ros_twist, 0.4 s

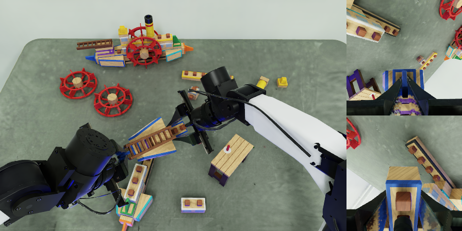R 342 -6 138, 4 71 -71, -78 -42 -46, 31. L 239 100 211, 62 -27 -73, 76 43 49, 6. Camera -7 -8 715, 57 0 -82, 1 -100 0

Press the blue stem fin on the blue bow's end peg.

right_twist: {linear: {x: -0.011, y: 0.010, z: 0.009}, angular: {x: 0.05, y: 0.02, z: 0.04}}
right_gripper: {position: 0.000}
left_twist: {linear: {x: 0.008, y: -0.012, z: -0.001}, angular: {x: -0.04, y: 0.00, z: 0.00}}
left_gripper: {position: 0.000}
